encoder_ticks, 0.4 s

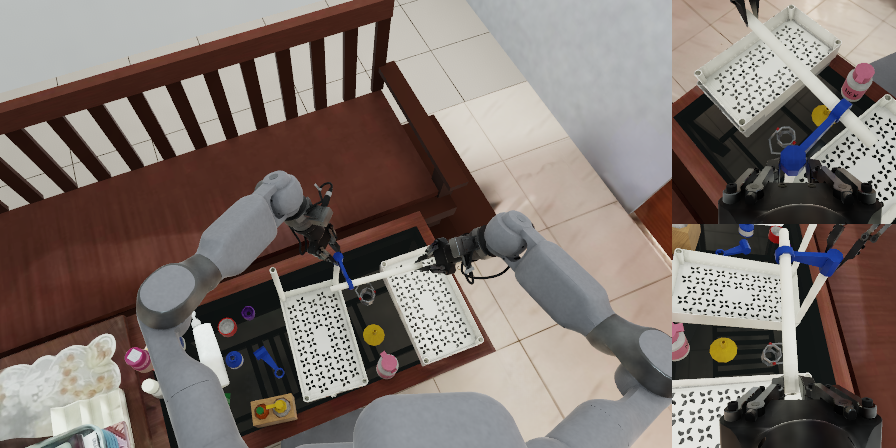R joints 4 34 -47 85 16 -1 -61, 519 -164 277, 10 53 -84, 94 22 25, 15. L joints -24 -66 74 -59 -33 0 70, 553 45 268, -18 -41 -89, -91 42 -1, 26. Camera 65 52 1461, 44 -1 -90, -3 -100 -1
2089,2439,1510,3010,2226,2035,1359,15,1773,1302,2888,1380,1678,2043,2843,26

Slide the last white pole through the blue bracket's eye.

2083,2478,1504,3076,2219,1943,1396,0,1773,1302,2888,1380,1678,2043,2843,0
